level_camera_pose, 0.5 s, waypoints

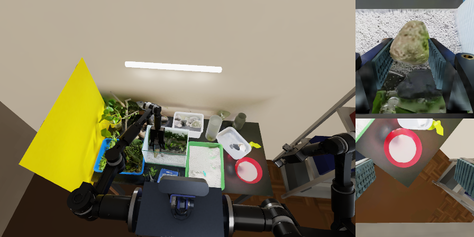R 540 890 384, 2 95 30, 80 -20 57, 84. L -133 1236 574, -6 93 -35, -99 0 16, 38. Camera 1315, 1 82 57, 100 -1 0
R635723346502595530580480557084 L467809393494593465401500516038

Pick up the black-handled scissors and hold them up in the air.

L467809393494593465401500516053
